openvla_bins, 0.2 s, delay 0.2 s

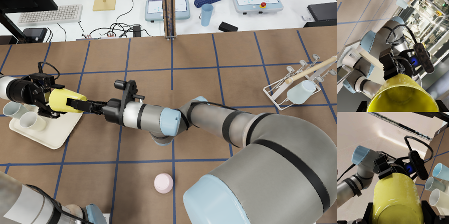R -285 -30 565, -97 -20 15, 15 1 99, 62. L -324 -36 574, 97 20 -15, 11 -89 -45, 80. Camera 795, -5 -41 -91

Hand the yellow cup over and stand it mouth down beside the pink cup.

137 127 120 128 128 128 63 118 123 123 128 128 128 255
